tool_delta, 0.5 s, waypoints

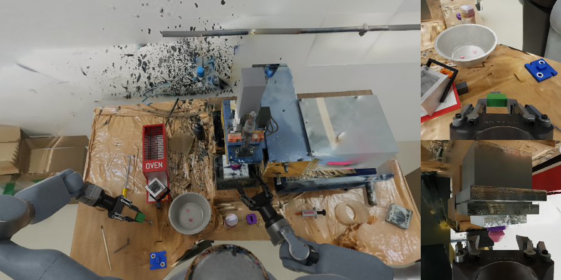R 128 947 356, -47 9 88, -88 0 -47, 64. L -278 1127 256, 69 69 -22, -30 0 -95, 34. Camera 1187, 0 88 47, 100 -1 0

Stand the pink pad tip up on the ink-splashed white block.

R500500500500500500501 L494500506500500500497
